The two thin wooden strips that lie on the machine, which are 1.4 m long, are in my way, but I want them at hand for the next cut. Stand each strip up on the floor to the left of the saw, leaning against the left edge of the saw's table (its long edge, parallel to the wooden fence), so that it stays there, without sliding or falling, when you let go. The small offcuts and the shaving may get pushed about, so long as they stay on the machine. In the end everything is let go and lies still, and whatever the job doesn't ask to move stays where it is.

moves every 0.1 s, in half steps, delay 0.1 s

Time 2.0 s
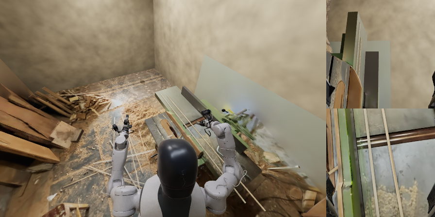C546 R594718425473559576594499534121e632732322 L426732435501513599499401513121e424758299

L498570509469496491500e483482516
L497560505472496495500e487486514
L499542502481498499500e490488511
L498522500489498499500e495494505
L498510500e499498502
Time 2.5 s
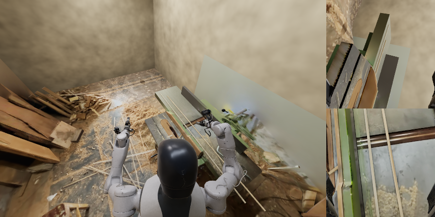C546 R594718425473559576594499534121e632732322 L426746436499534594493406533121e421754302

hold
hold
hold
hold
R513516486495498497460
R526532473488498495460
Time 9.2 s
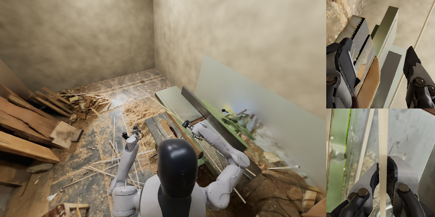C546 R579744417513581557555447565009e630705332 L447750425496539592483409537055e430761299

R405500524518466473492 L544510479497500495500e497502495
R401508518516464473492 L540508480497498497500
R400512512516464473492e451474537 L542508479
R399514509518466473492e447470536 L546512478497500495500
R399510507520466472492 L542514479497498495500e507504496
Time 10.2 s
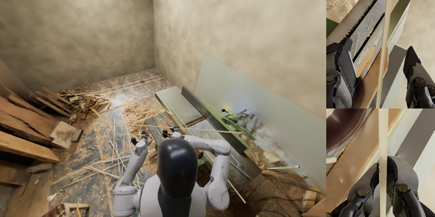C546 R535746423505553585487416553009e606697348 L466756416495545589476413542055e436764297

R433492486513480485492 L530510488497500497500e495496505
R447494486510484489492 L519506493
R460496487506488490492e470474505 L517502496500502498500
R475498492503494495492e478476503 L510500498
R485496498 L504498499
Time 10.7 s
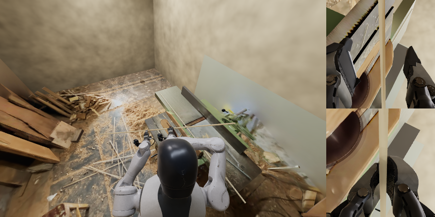C546 R525745420501546589474414545009e599693350 L471758414496547588474414544055e437764297

R491500498
R491500498
R491500498
R491500498
R495500497
hold
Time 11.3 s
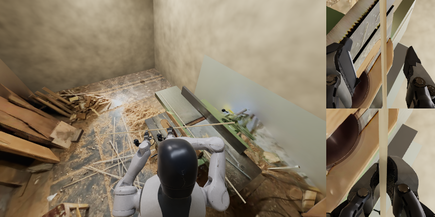C546 R524745420500546589474414545009e597692350 L471758414497547588474414544055e437764298

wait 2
L502510524
L502520549
L501524562498498500486
L501524562499500502486
L501518545500500502477
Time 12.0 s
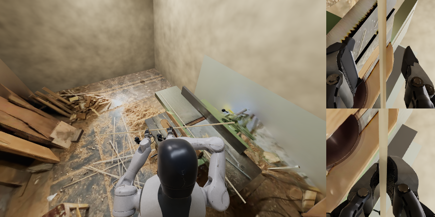C546 R524745420500546589474414545009e597692350 L472762425497547588474415545043e438762303

L497514530500500502484
L501508514500500500464
L500502506500500500472
L500500502500500500485
L500500502500500500492
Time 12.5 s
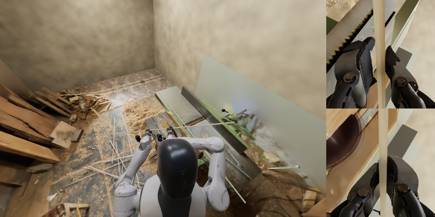C546 R524745420500546589474414545009e597692350 L471764429497547588474414545010e439761306

L500500502500500500492
L500500502500500500492
R500500500500500500530
R500500500500500500530
R509506487498500500523 L494502500499498496492
R518510475495502503506e511480493 L490504500498498490492
R540514463491508506500e526474487 L479510499494496483492
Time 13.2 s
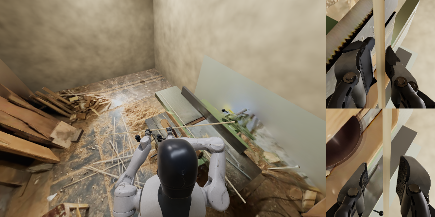C546 R525746416499549587476415547037e600691349 L470765429499549587469417546010e439761305

R553512458489512507500 L474516496491496480492
R566514451484514512500 L468528487489496474492
R572514449483516515500 L465536482488496468492
R582504457482522519500e568478465 L463552466485498465492
R588498464479524522500e571472456 L462562456485500463492
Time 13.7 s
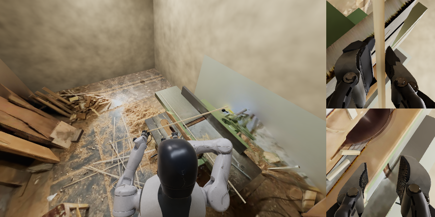C546 R539751404503561579491421561037e611689344 L465772425510556582450431553010e438763300

R592480481481526521500 L469578440485502465492
R593476493479530522500 L474586430485504465492
R588470505479530524500 L484594419484508467492e462504421
R586468514482530525500e557490449 L487596415486508468492e457496420
R583468519483530523500e548488451 L492600411487510474492
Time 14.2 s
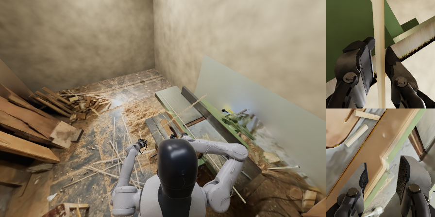C546 R559746400506577564521436574037e626686333 L462792408535558574435458564010e433766283

R583470521484530520500 L500600409486510477492
R580476522484530520500 L508596409486510479492
R578480522484530520500 L513596410488512478492
R573488521483528523500 L521596410491512480492e473484457
R573496521483528523500e518498475 L525598409490512484492e475484465
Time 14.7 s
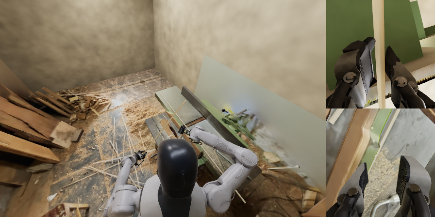C546 R576742405506587549549455575037e633686325 L465815387554553565435477573010e428764269

R571508520484530520500e514496480 L535596407490514486492
R570516518484530518500 L538592412490514486492
R563530511482528519500 L547590414491514488492
R560544508482528519500 L550590418493512489492
R550562502482528519500 L558588420492512492492
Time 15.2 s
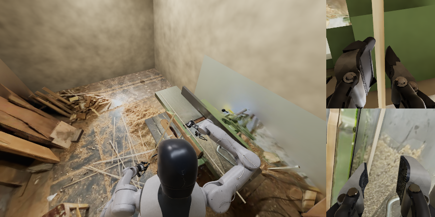C546 R591748408499594534574478564037e636688323 L477839364569549553443491582010e427764265

R543574500482528519500 L563586423490514494492
R531584492481524515500 L563572437495512495492
R522586490483522513500 L561566446495510497492
R511580487486518512500 L553556456493510498492
R505572486490514509500 L547546464494508500492
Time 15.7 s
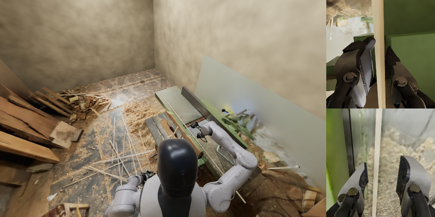C546 R595765407492597523586495551037e636693324 L491855350575549544451497587010e433766268

R502556485491510506500 L532532478496506501492
R503544487493508504500 L527522483
R504524493496504501500e499498502 L513510493
R505510497 L505502497
hold
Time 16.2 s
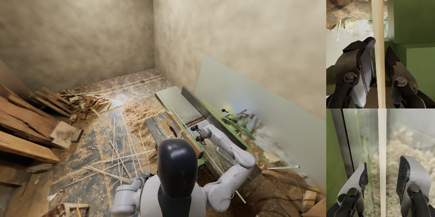C546 R595774405491598519588500547037e636696325 L496860347576550542453498588010e437768270

hold
hold
hold
L500506498
L497512497
L498512499
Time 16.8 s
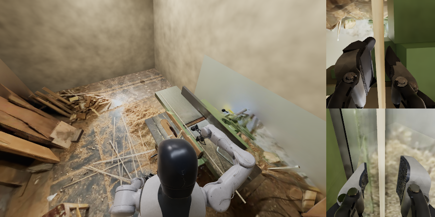C546 R595773405491598519588500547037e636695325 L496861346576550542453498588010e437768271

L500510498
L500512498
L500510498
L500508500
L500510500
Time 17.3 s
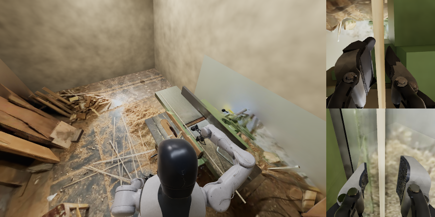C546 R595773405491598519588500547037e636695325 L495864346576550542453498588010e438768273

L500512498
L498512499
L498510499
L500512498
L500512498
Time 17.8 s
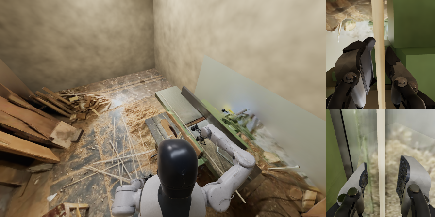C546 R595773405491598519588500547037e636695325 L494866346576550542453498588010e439769276

L500512498
L498512499
L500500500500500500492
L500500500
hold
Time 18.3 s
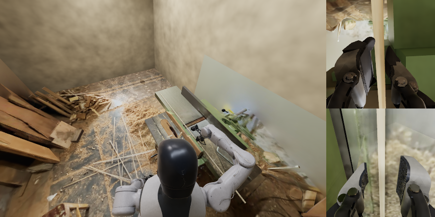C546 R595773405491598519588500547037e636695325 L495867346576549542453498588010e441769278

hold
L502500501
L507498504
L507498504
L505496503
hold
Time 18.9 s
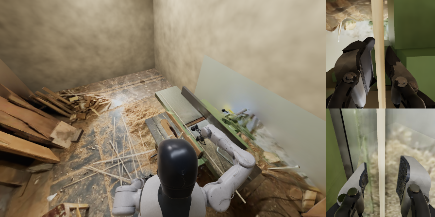C546 R595773405491598519588500547037e636695325 L496867347576549542453498588010e441769277

hold
hold
hold
R498510500500500500487 L500500500500500500526
R498518499500498500487 L500500500500500500526
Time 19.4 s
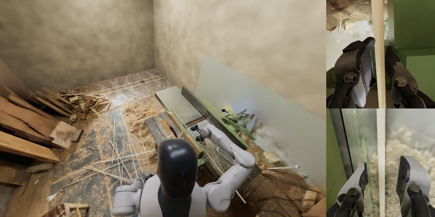C546 R595774406490598519588500547033e636695325 L496867347576549542453498588014e440769277

R499522496498498500492 L498500500500500500524
R501520498 L498498499500500500509
R502514500 L481488490500500500511
R500510498 L464478480500500500508
R500506498500500500475 L455476476500500502507
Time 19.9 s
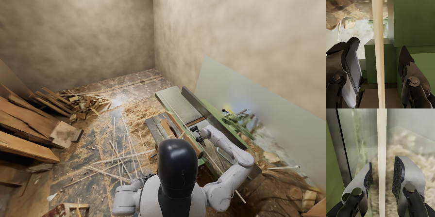C546 R595777405490598518588500548025e636696326 L493864345576549542453498588045e438768274

R501504498500500500475 L459476477
R501504498500500500487 L478486487
R501504498500502498493 L492498494
R501502498500502498493
R501502498500500500493
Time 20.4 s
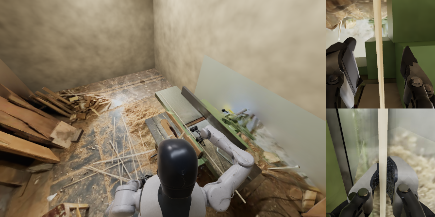C546 R595778405490598519588500548009e635696326 L487861342576549542453497588048e432766268

R501504498
R502502500
R502502500
R501502498
R503494503502500500493 L495490505499500502507
R504486509504500499493 L491478513499500502507
R507470519508502498493 L482456527501500504500
R509458527512502497493 L478446534500502508500
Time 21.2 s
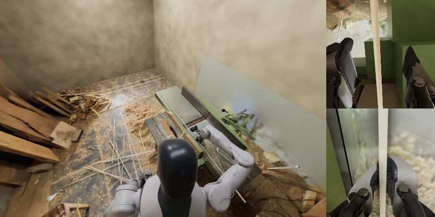C546 R595776407491597521588498548009e635695326 L486857344575552541453498588054e430765267

R506444533515500494493 L473424548501504512500
R503436536517498492493 L470408555501504514500
R497428538516494490493 L469392565504504517500
R489426538516492490493 L471386567503504520500
R484430535516490488493 L477380572505504521500
